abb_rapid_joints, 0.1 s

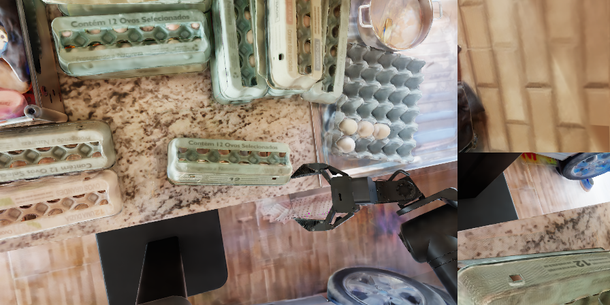R joints 93 -62 -53 -112 -32 -14 66, 125 -355 64, -5 73 -68, 95 -18 -27, 95. L joints -3 11 29 -147 -4 70 -52, 488 322 287, 92 -30 -25, -31 -95 -1, 95. Camera 307 -89 694, -7 -22 -97, -14 -96 23
T_ROB_R: MoveAbsJ [92.6,-61.8,-52.6,-112.1,-31.5,-13.6,65.7], vmax, fine, tool0;
T_ROB_R: g_MoveTo 94.6;
T_ROB_L: MoveAbsJ [-3.4,11.2,29.3,-147.0,-3.9,70.2,-51.5], vmax, fine, tool0;
T_ROB_L: g_MoveTo 94.6;

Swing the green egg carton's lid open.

T_ROB_R: MoveAbsJ [92.9,-60.7,-55.4,-113.8,-32.7,-11.8,67.3], vmax, fine, tool0;
